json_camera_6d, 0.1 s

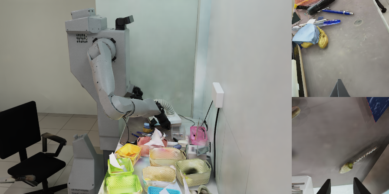R 153 217 1889, 41 70 59, -28 -52 81, 23. L -57 111 2045, 3 71 -71, -91 31 27, 0. Camera 883, 0 -94 -34
{"right": {"position": [0.153, 0.217, 1.889], "rotation": [-0.867, 0.498, 0.015, -0.283, -0.517, 0.808], "gripper": 0.023}, "left": {"position": [-0.057, 0.111, 2.045], "rotation": [-0.409, -0.636, -0.655, -0.912, 0.311, 0.268], "gripper": 0.000}}

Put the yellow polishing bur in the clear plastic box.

{"right": {"position": [0.152, 0.217, 1.891], "rotation": [-0.866, 0.499, 0.012, -0.289, -0.522, 0.803], "gripper": 0.025}, "left": {"position": [-0.057, 0.112, 2.045], "rotation": [-0.410, -0.635, -0.655, -0.911, 0.310, 0.270], "gripper": 0.000}}
